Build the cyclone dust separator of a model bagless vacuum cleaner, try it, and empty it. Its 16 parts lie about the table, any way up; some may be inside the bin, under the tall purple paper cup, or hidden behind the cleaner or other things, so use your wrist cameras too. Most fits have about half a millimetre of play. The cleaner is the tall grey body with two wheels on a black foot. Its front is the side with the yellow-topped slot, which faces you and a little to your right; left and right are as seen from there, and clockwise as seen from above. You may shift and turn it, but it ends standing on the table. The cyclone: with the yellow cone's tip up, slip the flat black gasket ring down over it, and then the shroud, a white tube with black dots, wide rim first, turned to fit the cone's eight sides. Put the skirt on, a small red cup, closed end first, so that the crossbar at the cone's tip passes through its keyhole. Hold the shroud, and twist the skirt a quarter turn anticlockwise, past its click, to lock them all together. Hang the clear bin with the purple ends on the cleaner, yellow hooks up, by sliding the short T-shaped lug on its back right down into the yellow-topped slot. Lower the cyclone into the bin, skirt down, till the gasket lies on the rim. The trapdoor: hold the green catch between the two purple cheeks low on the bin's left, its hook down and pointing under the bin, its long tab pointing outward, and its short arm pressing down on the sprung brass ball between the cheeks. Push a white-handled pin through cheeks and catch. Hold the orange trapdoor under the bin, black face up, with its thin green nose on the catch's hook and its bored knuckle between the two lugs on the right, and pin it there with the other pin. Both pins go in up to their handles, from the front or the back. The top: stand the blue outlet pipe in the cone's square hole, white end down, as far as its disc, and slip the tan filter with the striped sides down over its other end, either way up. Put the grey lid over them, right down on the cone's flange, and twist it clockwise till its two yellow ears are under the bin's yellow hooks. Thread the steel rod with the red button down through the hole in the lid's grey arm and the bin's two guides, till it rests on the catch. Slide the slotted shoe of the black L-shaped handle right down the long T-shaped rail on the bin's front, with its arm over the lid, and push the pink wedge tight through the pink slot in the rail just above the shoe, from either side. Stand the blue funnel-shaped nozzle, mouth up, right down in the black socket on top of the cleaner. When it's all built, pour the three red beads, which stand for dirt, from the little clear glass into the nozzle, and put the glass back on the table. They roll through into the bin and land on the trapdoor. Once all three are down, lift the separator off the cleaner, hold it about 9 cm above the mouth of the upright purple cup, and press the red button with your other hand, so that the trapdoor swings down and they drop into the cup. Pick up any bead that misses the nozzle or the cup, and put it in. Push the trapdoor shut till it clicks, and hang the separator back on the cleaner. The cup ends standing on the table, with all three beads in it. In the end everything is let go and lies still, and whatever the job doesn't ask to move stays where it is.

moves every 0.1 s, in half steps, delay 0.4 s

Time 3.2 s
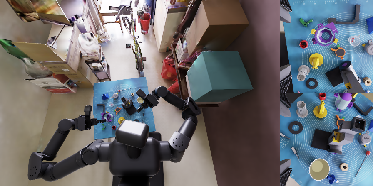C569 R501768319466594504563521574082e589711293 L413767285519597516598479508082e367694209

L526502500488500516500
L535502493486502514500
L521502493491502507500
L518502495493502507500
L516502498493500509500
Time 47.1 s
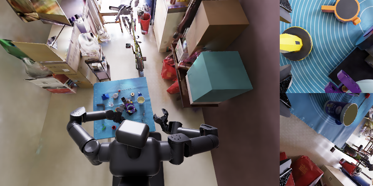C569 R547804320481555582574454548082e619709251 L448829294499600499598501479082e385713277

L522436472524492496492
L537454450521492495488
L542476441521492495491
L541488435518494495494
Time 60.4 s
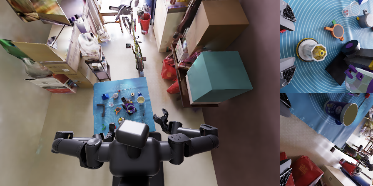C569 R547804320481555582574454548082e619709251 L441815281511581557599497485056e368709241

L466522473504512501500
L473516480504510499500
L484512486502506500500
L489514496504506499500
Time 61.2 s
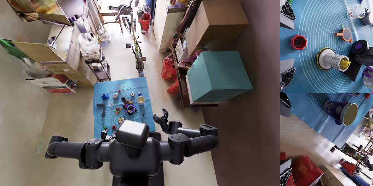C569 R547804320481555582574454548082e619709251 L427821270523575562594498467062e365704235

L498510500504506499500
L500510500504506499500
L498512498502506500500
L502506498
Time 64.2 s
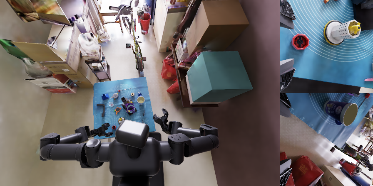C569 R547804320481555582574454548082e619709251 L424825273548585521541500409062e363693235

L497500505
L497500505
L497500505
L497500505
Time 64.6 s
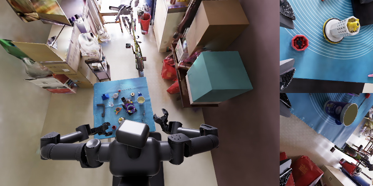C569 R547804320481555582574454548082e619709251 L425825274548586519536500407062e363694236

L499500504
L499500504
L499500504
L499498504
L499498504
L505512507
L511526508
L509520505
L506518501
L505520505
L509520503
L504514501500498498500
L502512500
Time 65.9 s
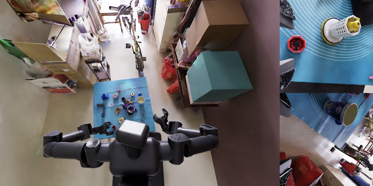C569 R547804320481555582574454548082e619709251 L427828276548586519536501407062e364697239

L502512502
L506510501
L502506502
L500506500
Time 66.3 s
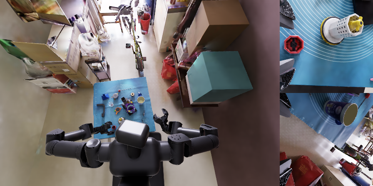C569 R547804320481555582574454548082e619709251 L428831277548585519536500407062e364700241

L502508500
L506510501
L502506502
hold
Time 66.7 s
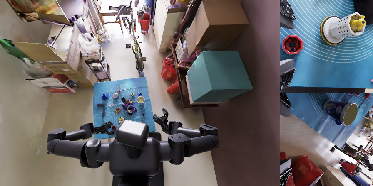C569 R547804320481555582574454548082e619709251 L429833277548585519536500407062e365701242

L498500500500498500460
L500500500500498500460
L500500498500500500460
L500500498500500500460
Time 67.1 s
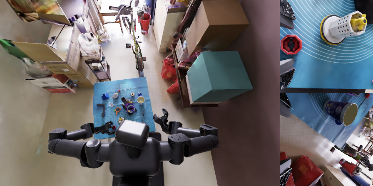C569 R547804320481555582574454548082e619709251 L429834277548585519536500407062e365702243

L498500498500500500460
L498500498498500500460
hold
hold
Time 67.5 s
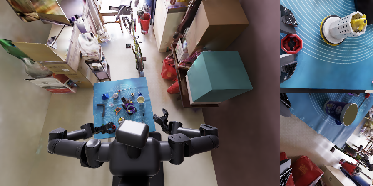C569 R547804320481555582574454548082e619709251 L429834277548585519536501407040e365702243

hold
hold
R499526494497488507500 L498486502
R498552488494474513500 L498472502
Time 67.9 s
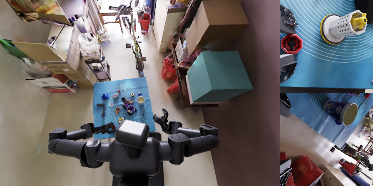C569 R547804320481555582574454548082e619709251 L429834277549585518536500407040e365702243

R495566479492472513500 L501464504
R480560475492472513500 L501462504
R456546474494474515492 L503462506502502500490
R450538475494476513492 L505462507502506500490
R454530478495480509493 L505468507502506500490
R453524481495484509488 L515458518502508500490
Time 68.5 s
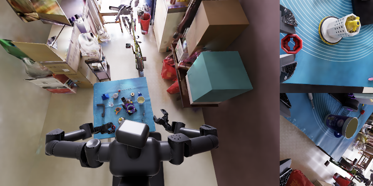C569 R543812317461555574568463563082e618710251 L429829276548586518536499407040e364698241

R442522478495482509491 L524446525502514500490
R438520477495482509493 L529440532504514499490
R440518479495482509491 L530444536502512502490
R437514481496482511494 L536446539502514500490
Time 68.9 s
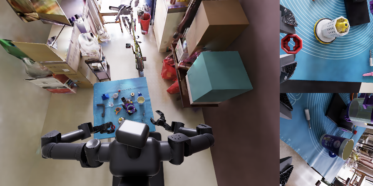C569 R532819313445553564560472575075e615716253 L430822277549586516533499406040e363694237

R439512483498484510500 L539448543504514499490
R439512483497484509494 L536460537502512500490
R437514481495482509495 L537466533502510498490
R437510483495482509500 L533470531502510500490
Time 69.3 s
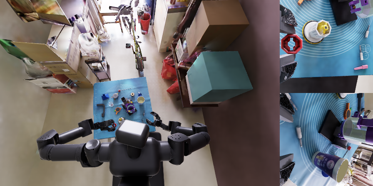C569 R518823308433551554551479583065e610723256 L435811282550586511524499403040e362691237

R437510487497484509500 L528480528502510500490
R435508485497484509500 L528486526502510498490
R437508485497484509500 L524490523500510500490
R437504487495484509500 L517498520502508500490
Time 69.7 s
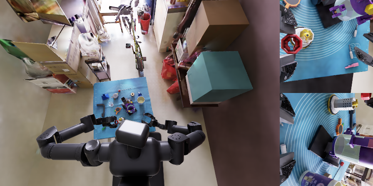C569 R504825304423547543541485590059e604729259 L442804288550586507516499401040e363692240

R435502487495482509500 L515504516502508500490
R436500489497484509500 L512508512500508500490
R436498491497484509500 L512510510500508500490
R434494490496482511500 L505512507502506500490
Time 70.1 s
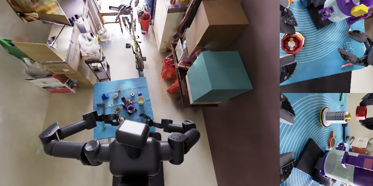C569 R490826300415542532531490595058e596735263 L447801292551586504509500400040e364694245

R436490493498484510500 L505512505502506500490
R445490498497486509500 L504508499
R453488499497486507500 L504502497
R460488502499490506500
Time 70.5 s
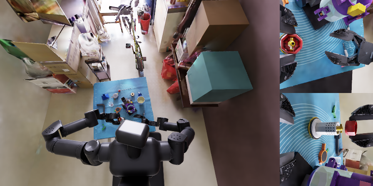C569 R476825297409537519519495598058e588740266 L449803295551586502504500400040e365696249

R468490503499492506500
R484496500
R488496504500496500500
R484494502498496502500
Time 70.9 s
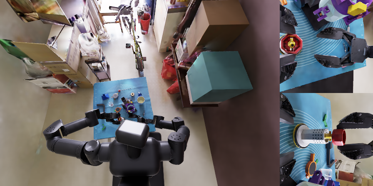C569 R464823295405531508508498600058e579743269 L449804295551586501502500400040e365697250

R482492503498496502500
R488494502500496502500
R492496503
R490496501500498502500
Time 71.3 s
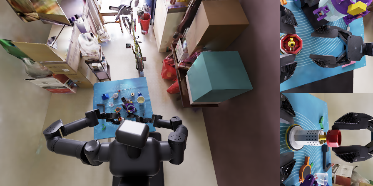C569 R460821295404529504504500600058e576744270 L449804295551586501502500400040e365697250

R490496501
R490494503498498502500
R492496503
R496498503
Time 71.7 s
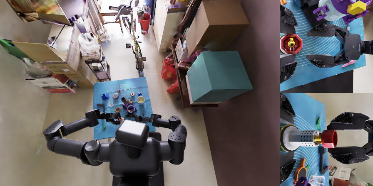C569 R457820294404527501501500600058e573744271 L449804295551586501501500400040e365697250

hold
hold
hold
hold
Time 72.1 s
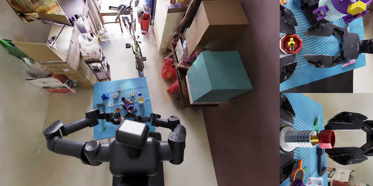C569 R456819294403526500500501600058e572745271 L449804295551586501501500400040e365697250

R486504502
R474508504
R470508502
R480510499
R484508498
R486508498
R488506498
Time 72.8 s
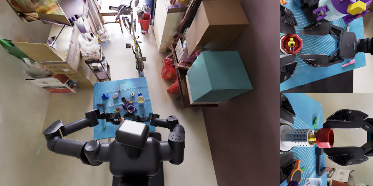C569 R452819295403526500500500600058e569745271 L449804295551586501501500400040e365697250

R487506496
R488506498
R490506498
R496504499
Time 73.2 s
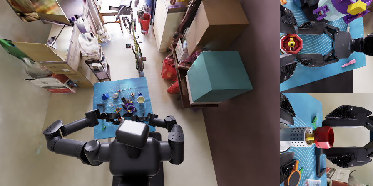C569 R448821295403526500500500600058e565746271 L449804295551586501501500400040e365697250

R497502496
R499502496500498500460
R499502496500498500460
R500502498500500500460
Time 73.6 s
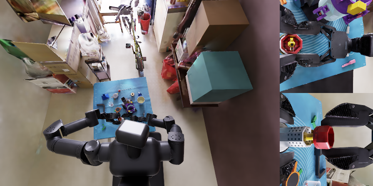C569 R446821295403526500500500600058e563747271 L449804295551586501501500400040e365697250

R500502498500500500461
R500502498500500500461
R500502498500500500461
hold
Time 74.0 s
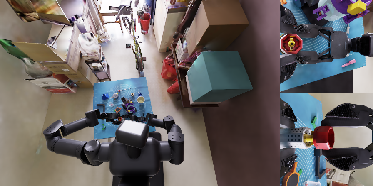C569 R446821295403526499499500600039e562747271 L449804295551586501501500400040e365697250

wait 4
L500502502500502502490
L500502502499504504490
L501504504
L501506506
L499508504
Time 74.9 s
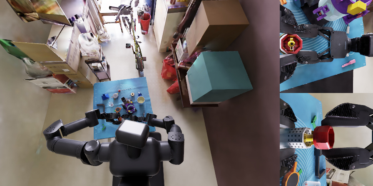C569 R446821295403526500500500600040e562747271 L449804295551586501501500400040e365697250

L498508502
L498508502
L498508502
L500508502
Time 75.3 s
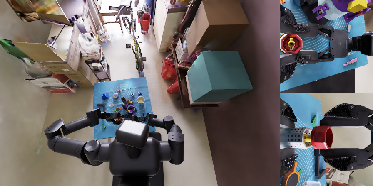C569 R446821295403526500500500600040e562747271 L450805295549587499499499400040e366698251

L500510502
L498506502
hold
hold
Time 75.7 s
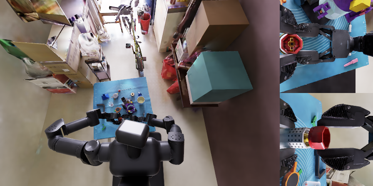C569 R446821295403526500500500600040e562747271 L450806295549587499499499400040e366699252

hold
L498502502500502500490
L498502502502504500490
L500504502
L500508500
L498510500
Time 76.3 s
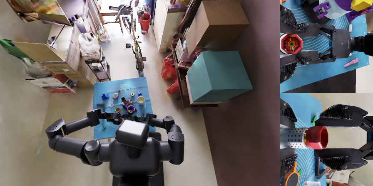C569 R446821295403526500500500600040e562747271 L450807295550587499499499400040e366699252

L498508500
L500504502
hold
hold
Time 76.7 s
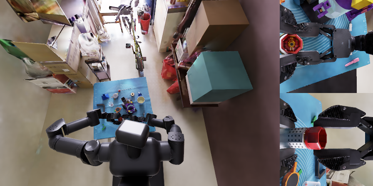C569 R446821295403526500500500600040e562747271 L450808295550587499498500400040e366699252

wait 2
L498502502500486500490
L498500502498472500490
L498498502500468502490
L498498502500468502490
L498498500500468500490
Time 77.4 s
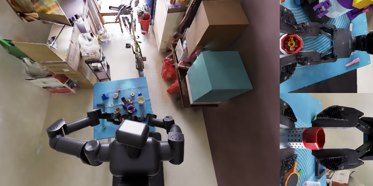C569 R446821295403526500500500600040e562747271 L450809295550587500499500400040e367700252

L498500502500466500490
L498500500500468500490
L498498502500468500490
L498498502500468500490
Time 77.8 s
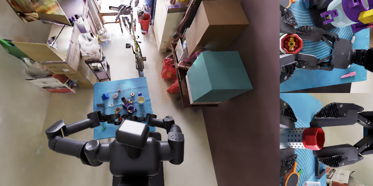C569 R446821295403526500500500600040e562747271 L450809295548587511522500403040e366699250

L498498502500468500490
L498500500500468500490
L498500500500468500490
L498498502500468500490
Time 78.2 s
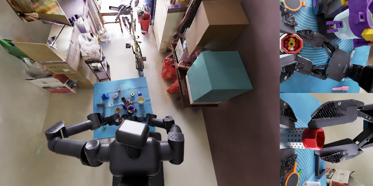C569 R446821295403526500500500600040e562747271 L449809296544587522545500411040e365699249

L500498502500466500490
L500500502500466500490
L500500500500468500490
L500500500500468500490
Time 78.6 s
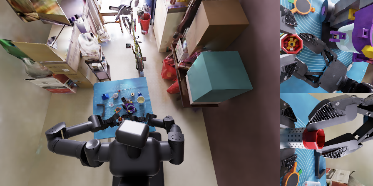C569 R446821295403526500500500600040e562747271 L449809296537587532565500424040e366700248

L500500500500468498490
L500500500502468498490
L500500500502468500490
L500500500500468500490
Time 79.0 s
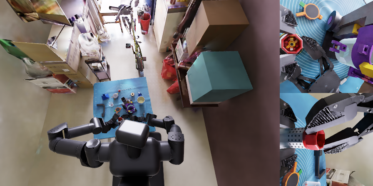C569 R446821295403526500500500600040e562747271 L449809296528587540582501442040e366703248

L500500500500468498490
L500500500500466498490
L500500500500466500490
L500500502500468500490
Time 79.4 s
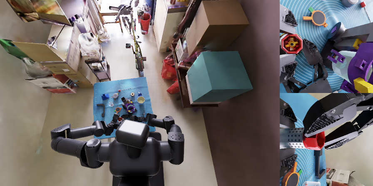C569 R446821295403526500500500600040e562747271 L448809296518587546593501463040e368706248

L500500502500468500490
L500500502500480498490
hold
hold
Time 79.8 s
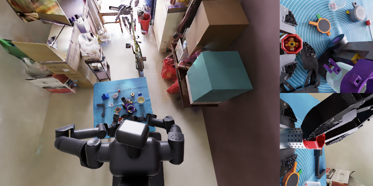C569 R446821295403526500500500600040e562747271 L448809296506587549599501487040e370712249

hold
hold
hold
hold
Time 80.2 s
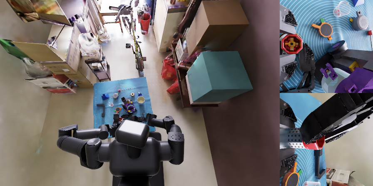C569 R446821295403526500500500600040e562747271 L448809296501587550600500498041e372715249

L500498500500500500514
L500498500500500502514
L500500500500500502512
L504500499500502500507
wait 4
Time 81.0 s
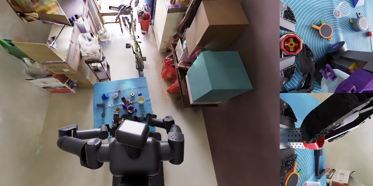C569 R446821295403526500500500600040e562747271 L448809296500587550600501498052e372715249

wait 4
L501486492
L500472484
L498458476
L500452472
R500484500 L501470482
R500470500 L499492494
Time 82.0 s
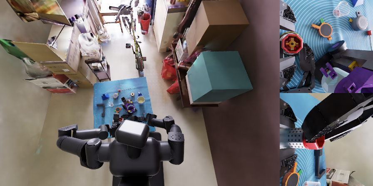C569 R446821295403526500500500600040e562747271 L448807295501587550600501498053e371714249

R496458503
R491446505
R489450492
R489460479
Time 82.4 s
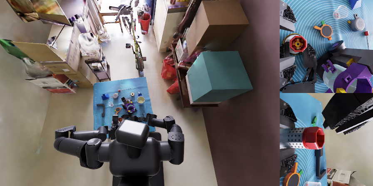C569 R447821294404528499500501600040e564746271 L448800292501587550600501497053e369711247

R489472453
R491478439
R492482432
R492484432
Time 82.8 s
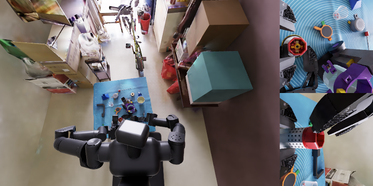C569 R447816293404528500500500600040e570744273 L448800292501587550600501498053e369711247

R492482432
R493484426
R492482457
R510472472488504512490
